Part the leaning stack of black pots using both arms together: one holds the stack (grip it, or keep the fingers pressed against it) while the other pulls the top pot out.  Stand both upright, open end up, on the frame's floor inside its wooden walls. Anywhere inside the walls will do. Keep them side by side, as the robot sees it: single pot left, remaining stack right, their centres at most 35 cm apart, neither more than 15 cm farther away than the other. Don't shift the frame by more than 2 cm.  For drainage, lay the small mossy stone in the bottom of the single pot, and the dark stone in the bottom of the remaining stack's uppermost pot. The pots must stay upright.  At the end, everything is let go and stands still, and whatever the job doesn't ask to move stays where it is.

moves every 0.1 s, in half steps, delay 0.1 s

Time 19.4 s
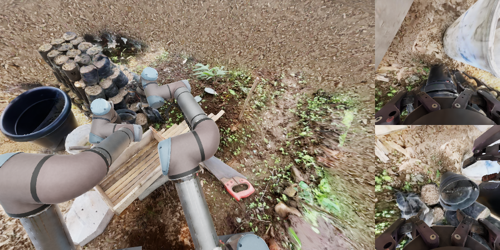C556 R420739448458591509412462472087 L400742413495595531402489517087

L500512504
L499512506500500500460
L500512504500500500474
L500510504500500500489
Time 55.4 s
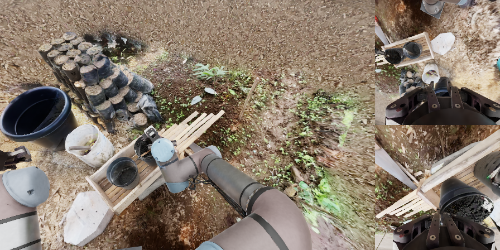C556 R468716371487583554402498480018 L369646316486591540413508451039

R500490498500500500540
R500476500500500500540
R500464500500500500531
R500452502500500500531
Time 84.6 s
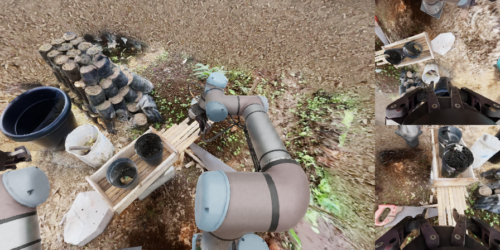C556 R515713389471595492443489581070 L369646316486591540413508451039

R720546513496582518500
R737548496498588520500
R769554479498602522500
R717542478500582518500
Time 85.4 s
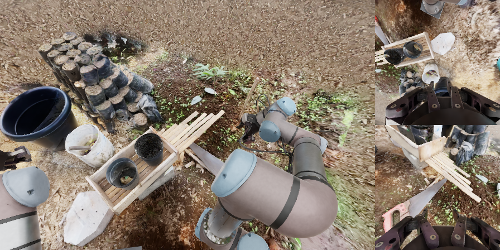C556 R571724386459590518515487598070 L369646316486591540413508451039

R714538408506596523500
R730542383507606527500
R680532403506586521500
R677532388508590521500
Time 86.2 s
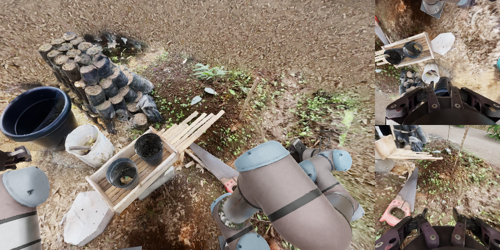C556 R617732360471580552581491558070 L369646316486591540413508451039

R637522348518594520500
R616518356516586518500
R595514372517576516500
R575512391515564513500
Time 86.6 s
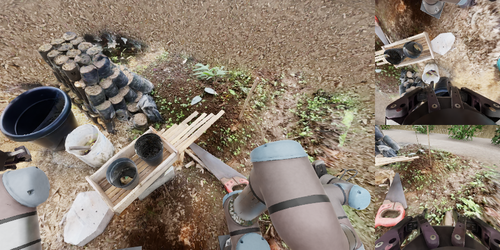C556 R633735342488575566597496523070 L369646316486591540413508451039

R557508413511550509500
R538506437509536507500
R524504460506522505500
R514502477504512502500
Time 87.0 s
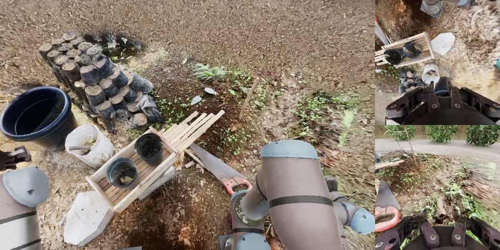C556 R640736332498571570600499503070 L369646316486591540413508451039

R507500489502506502500
R505500494
hold
hold
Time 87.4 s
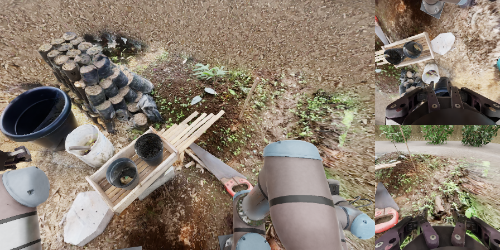C556 R640736331500571571600500501070 L369646316486591540413508451039

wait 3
R501510506
R501520512
R500530516
R500538520
R498542522500498500500
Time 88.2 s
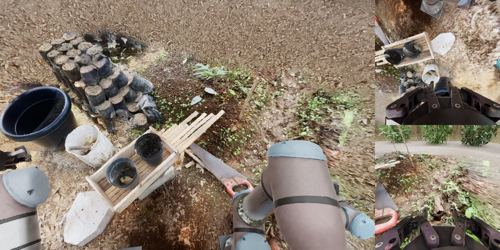C556 R641738332500571571600500500070 L369646316486591540413508451039

R498544524
R498542522
R498542522
R496540522
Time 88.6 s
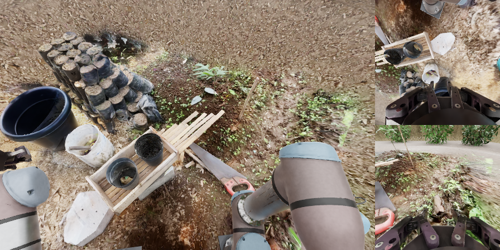C556 R641743334499571571600500501070 L369646316486591540413508451039

R496542522
R496542522
R496532516
R497522512
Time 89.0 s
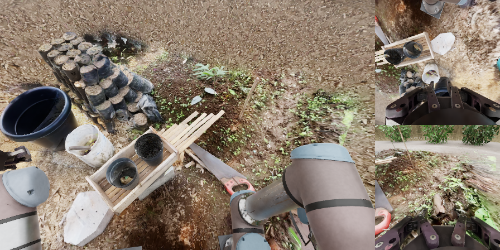C556 R641748337499571571600500501070 L369646316486591540413508451039

R497514508
R498506504500498500460
R498504502500498500460
R498502502500498500460
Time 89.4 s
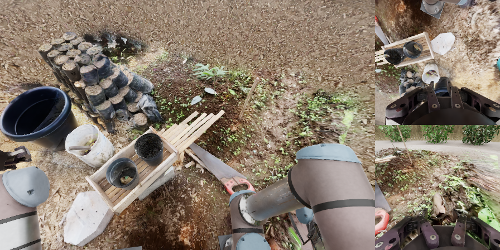C556 R641750337499571571600500501070 L369646316486591540413508451039

hold
R500500500500500500460
R500500500500500500460
R500488500500500500460
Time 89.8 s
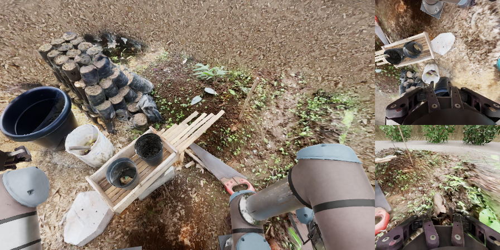C556 R641750338499570571600500502052 L369646316486591540413508451039

R500476500500500500460
R500464500
R500454500
R500460500
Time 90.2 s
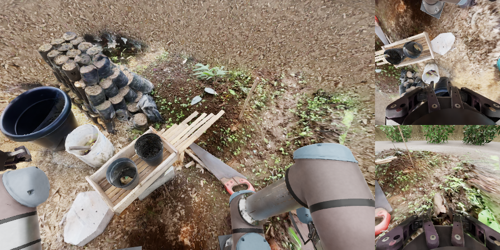C556 R641747338498570571600501502052 L369646316486591540413508451039

R500458500
R502458498
R502454498
R502452498
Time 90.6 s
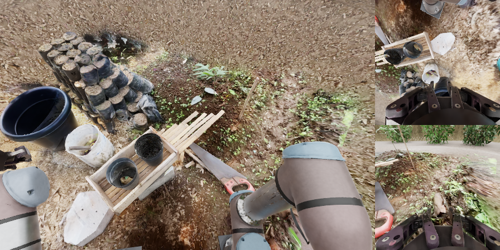C556 R640742338498570571600501502052 L369646316486591540413508451039

R502460498
R502470498
R502482498
R502490500
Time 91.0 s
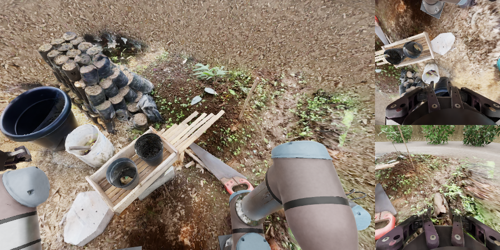C556 R640738338498570571600501502052 L369646316486591540413508451039

R502494500
R502496500
hold
hold
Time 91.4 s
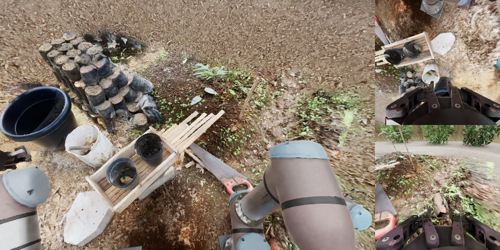C556 R641737338498570571600500502052 L369646316486591540413508451039

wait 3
R497496510498494498490
R485480535493478491490
R463456573488454483490
R435426614483428472490
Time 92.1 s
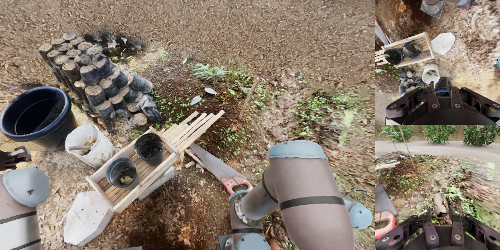C556 R640736340497572570600498507051 L369646316486591540413508451039

R397392651479404464490
R361362672478386458490
R380384637483408466490
R355370635485404464490
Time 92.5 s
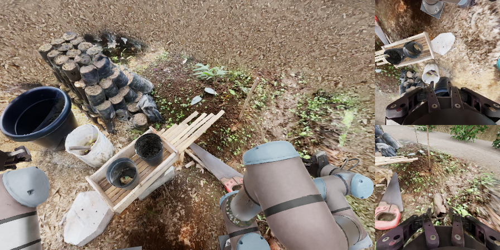C556 R628723358482579559588486545051 L369646316486591540413508451039

R342366620487406465490
R337366605489410467490
R358386581493426471490
R397418552496448480490
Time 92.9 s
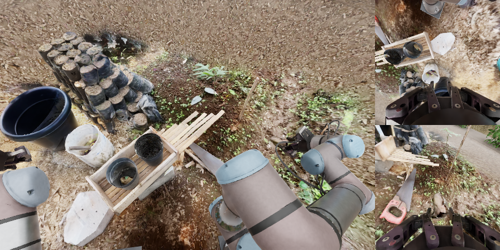C556 R610708372474585546563479575051 L369646316486591540413508451039

R435450530497468488490
R464474515499484494490
R483488506500492498490
R494494503
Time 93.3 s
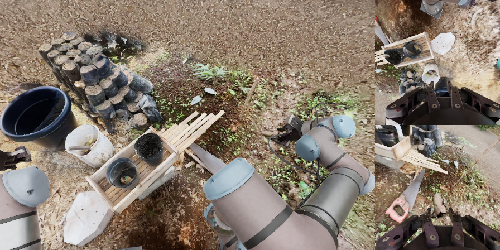C556 R603702375473587542552477582051 L369646316486591540413508451039

hold
hold
hold
hold
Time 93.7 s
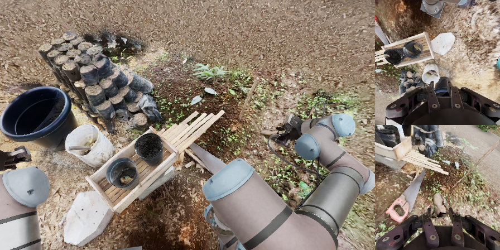C556 R602702376472586542551476583051 L369646316486591540413508451039

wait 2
R496502502498498498490
R481502508498490496490
R458500520497478492490
R428498535497462486490
R395496548498446480490
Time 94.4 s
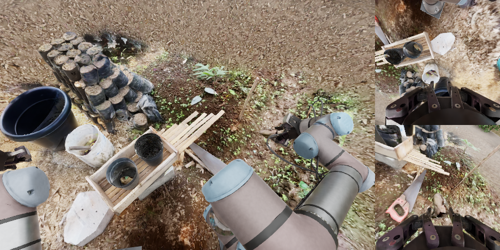C556 R599701377472587540546476586051 L369646316486591540413508451039

R362494559496432474490
R329490566497416470490
R299488569499404466490
R269484566500392462490
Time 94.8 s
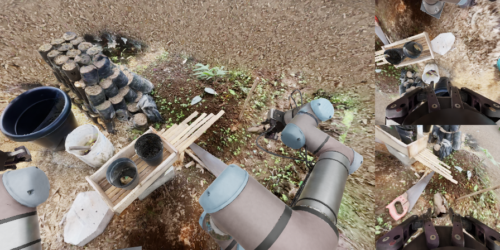C556 R582700385471591530516473595051 L369646316486591540413508451039

R243482558502384458490
R297484541503408468490
R280482531505404466490
R263478520507396465490
